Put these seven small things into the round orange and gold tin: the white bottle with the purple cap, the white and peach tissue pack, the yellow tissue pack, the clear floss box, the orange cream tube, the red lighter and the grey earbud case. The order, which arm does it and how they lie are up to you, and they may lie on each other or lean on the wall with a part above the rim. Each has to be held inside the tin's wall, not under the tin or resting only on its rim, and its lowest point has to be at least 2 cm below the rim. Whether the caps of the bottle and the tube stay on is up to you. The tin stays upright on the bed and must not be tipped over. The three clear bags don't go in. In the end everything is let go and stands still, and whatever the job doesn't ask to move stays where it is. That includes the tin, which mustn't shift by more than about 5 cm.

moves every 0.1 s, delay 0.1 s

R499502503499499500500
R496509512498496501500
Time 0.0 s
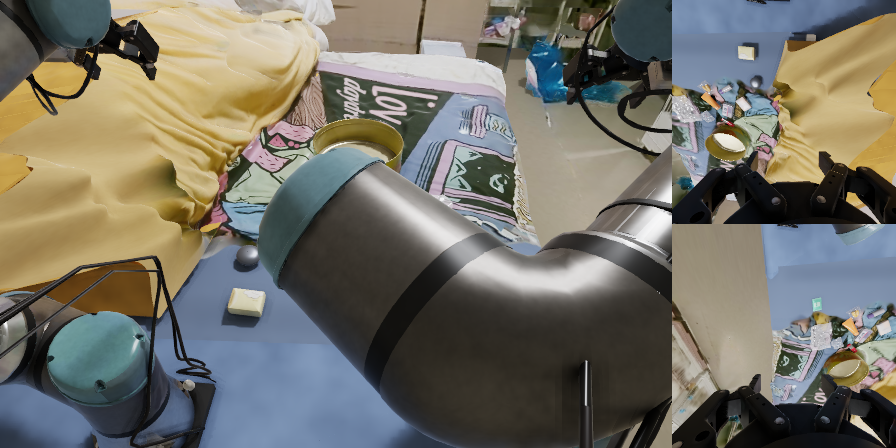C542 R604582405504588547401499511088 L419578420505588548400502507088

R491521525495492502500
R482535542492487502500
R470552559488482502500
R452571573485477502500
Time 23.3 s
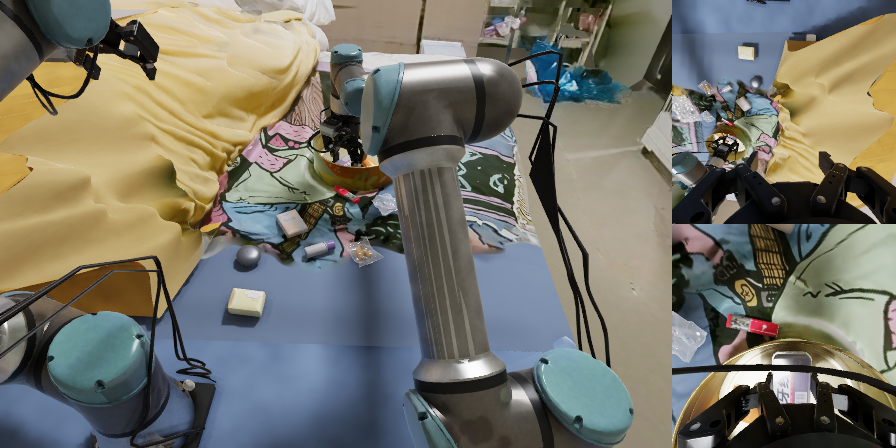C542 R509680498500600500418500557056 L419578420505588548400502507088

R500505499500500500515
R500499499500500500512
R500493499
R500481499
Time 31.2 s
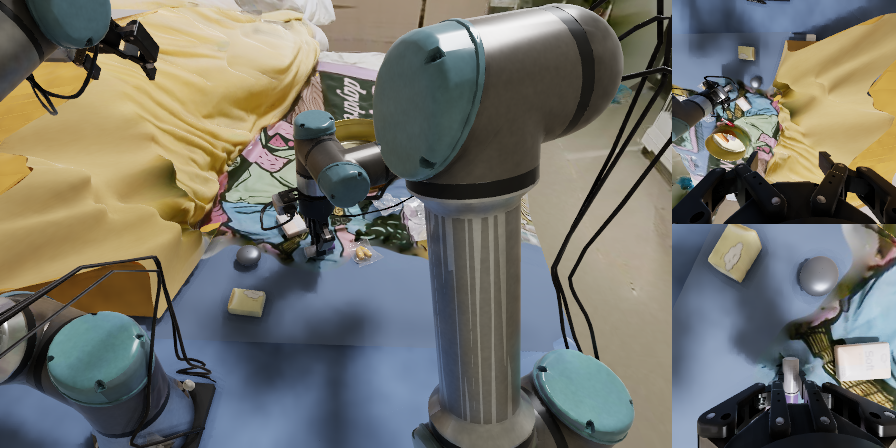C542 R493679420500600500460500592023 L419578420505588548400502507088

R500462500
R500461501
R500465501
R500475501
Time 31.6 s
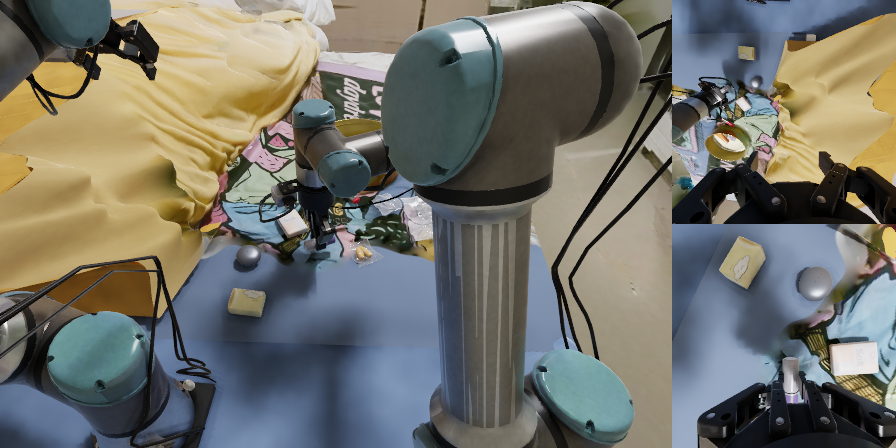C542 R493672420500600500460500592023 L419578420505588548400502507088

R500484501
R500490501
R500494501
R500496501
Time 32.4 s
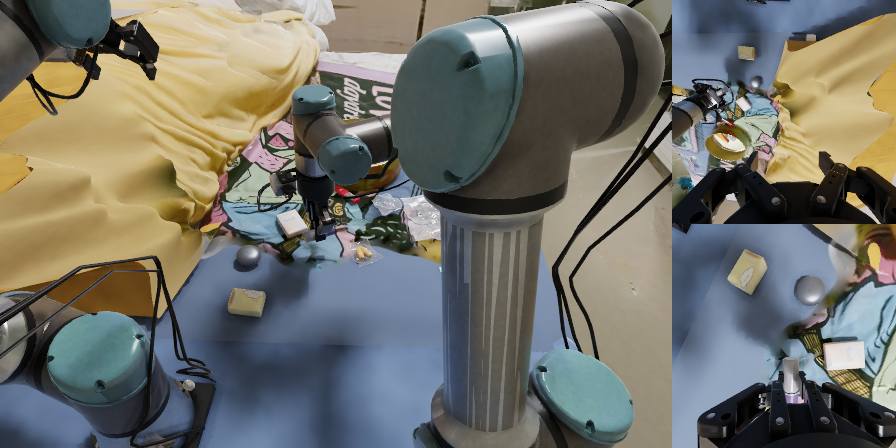C542 R493668421500600500460500592023 L419578420505588548400502507088

hold
R500501503
R499499513500498500490
R497496527500496500490
R495493545500493500490
R494489563500490500490
R495487580500487500490
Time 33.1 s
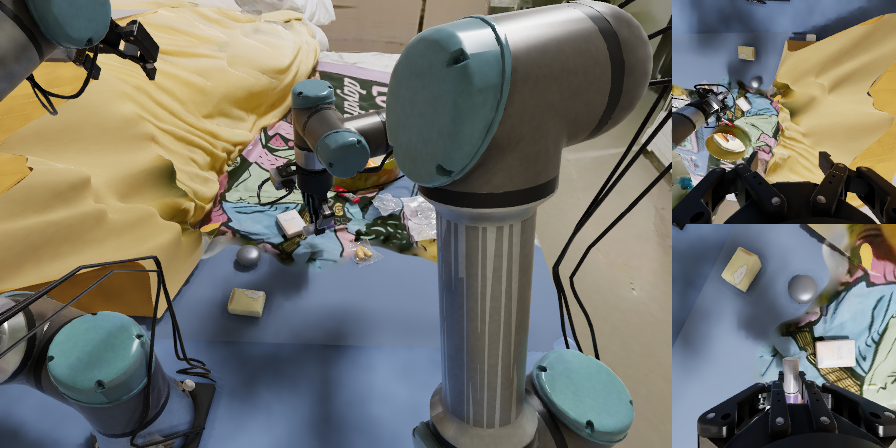C542 R492666430500600500455500589023 L419578420505588548400502507088

R497485595500485500490
R500484607499483500490
R504485615499481500490
R509486620499479500490
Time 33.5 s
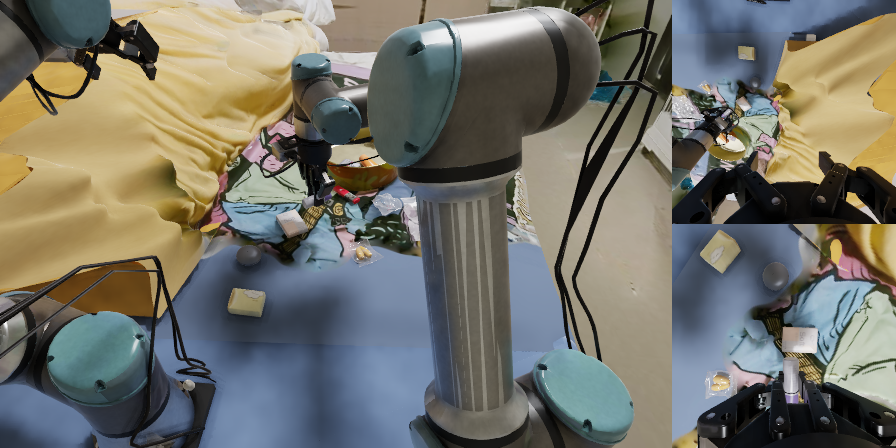C542 R491662451500600500445500584023 L419578420505588548400502507088

R515488622500478500490
R522490621500477499490
R528493617500477499490
R533495610500477499490
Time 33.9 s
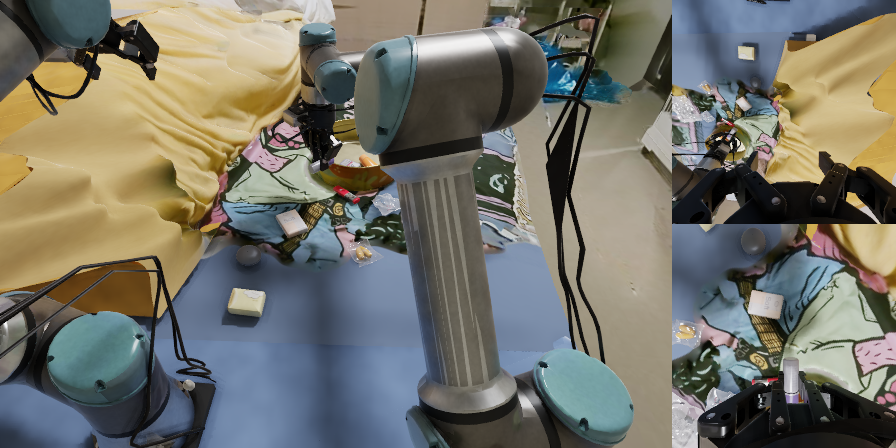C542 R495659484500600500429500570023 L419578420505588548400502507088

R538498602500478500490
R540501591500478500490
R542503580499480500490
R541505569499481500490
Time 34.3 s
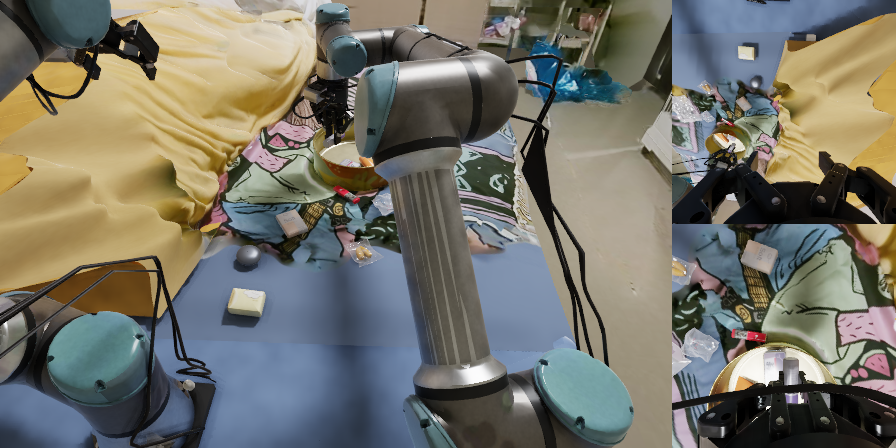C542 R503658505500600500418500558023 L419578420505588548400502507088

R539506557499483500490
R535506545500486500490
R529506534500488500490
R521505523500492500490
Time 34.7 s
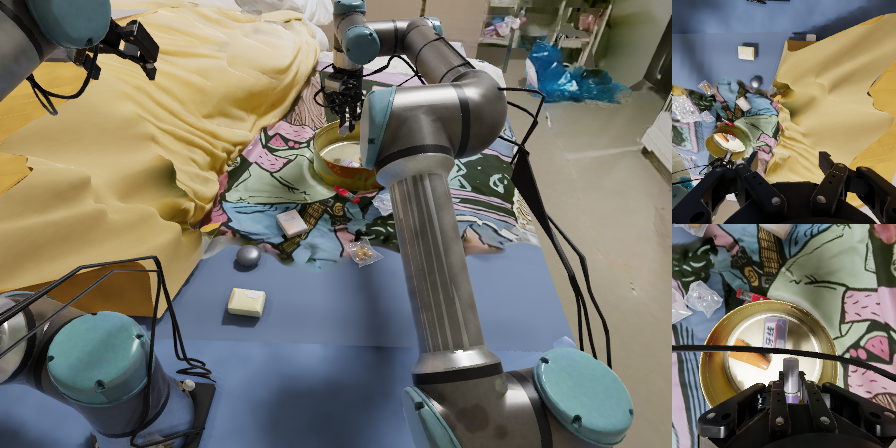C542 R512659519500600500411500546023 L419578420505588548400502507088

R514504514500495500490
R508504508499497500490
R504503504
R502502501
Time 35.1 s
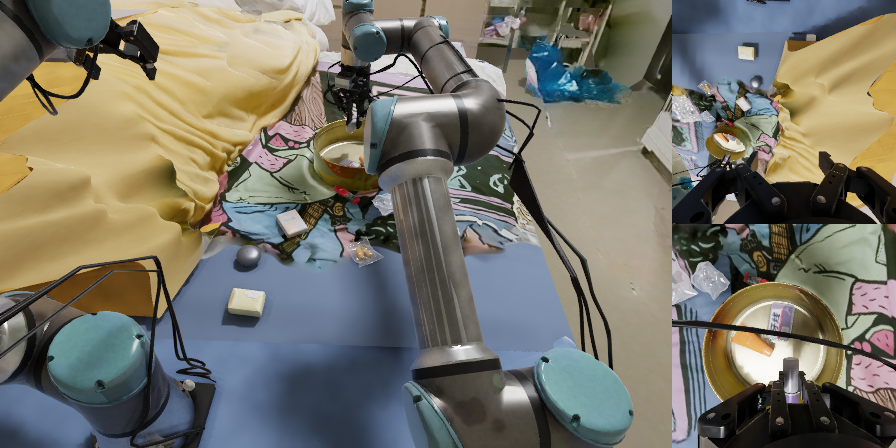C542 R515660522500600500409500542023 L419578420505588548400502507088

R501502500
hold
hold
hold
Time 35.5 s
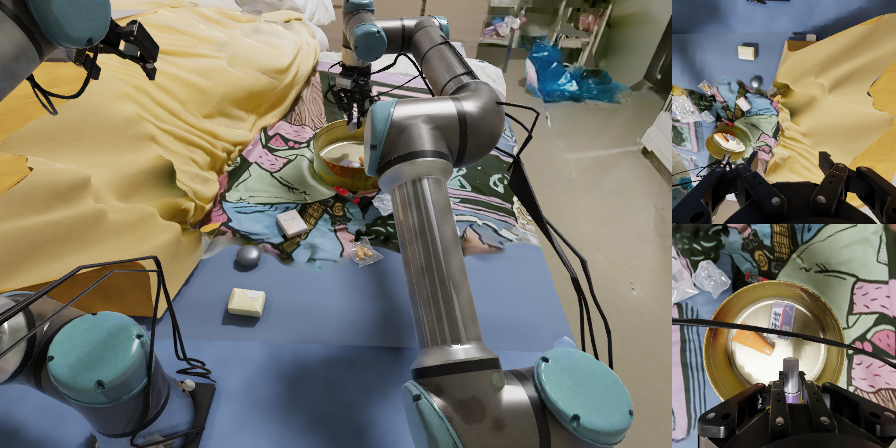C542 R516660523500600500409500542023 L419578420505588548400502507088

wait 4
R500505500
R500511500
R500516500
R500519501
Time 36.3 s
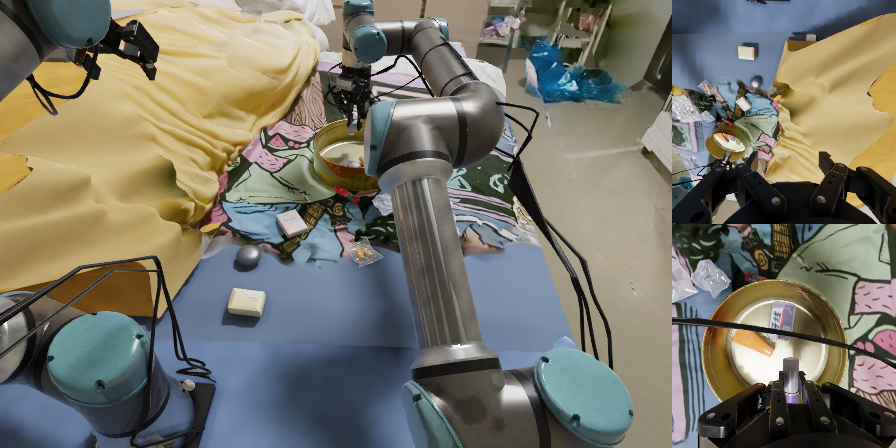C542 R516662522500600499409500542023 L419578420505588548400502507088

R500520501
R500521501
R500522500
R500523500
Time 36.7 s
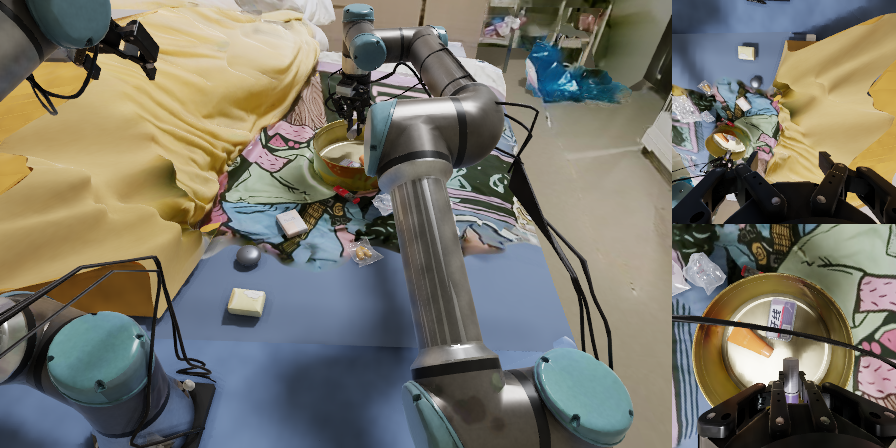C542 R516667523500600499409500542023 L419578420505588548400502507088

R500523500
R500523500
R500523500
R500524500
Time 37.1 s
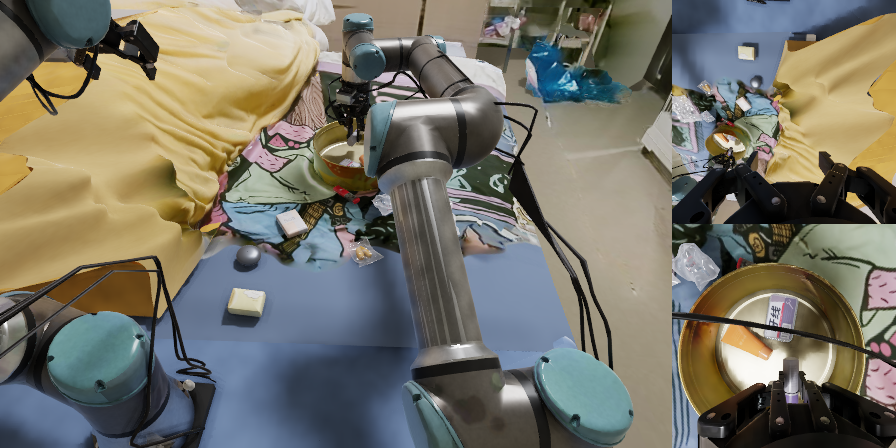C542 R516672523500600499409500542023 L419578420505588548400502507088

R500524500
R500524500
R500521500
R500517500
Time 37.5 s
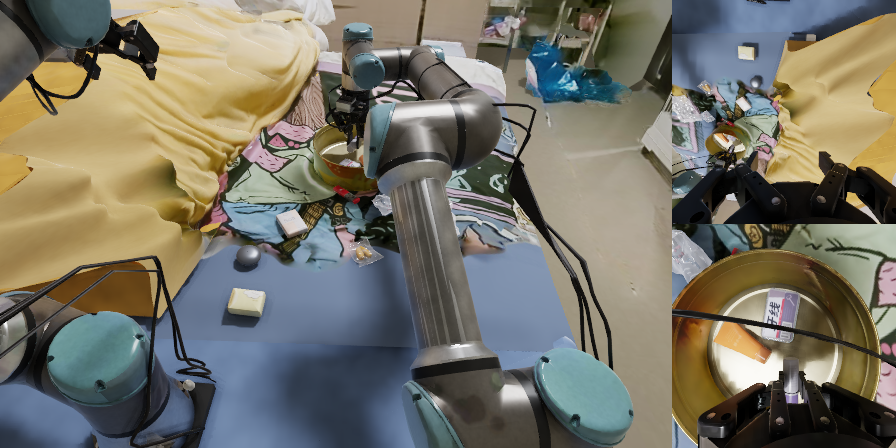C542 R516678523500600499409500542023 L419578420505588548400502507088

R500513500500500500515
R500509500500500500515
R500506500500500500515
R500504500500500500515
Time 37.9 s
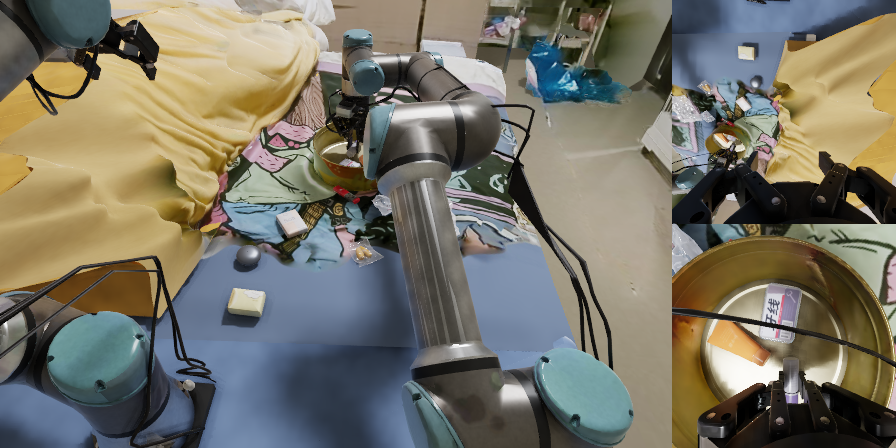C542 R516680523500600500409500542033 L419578420505588548400502507088

R500497500500500500510
R500490500
R500474500
R500460500
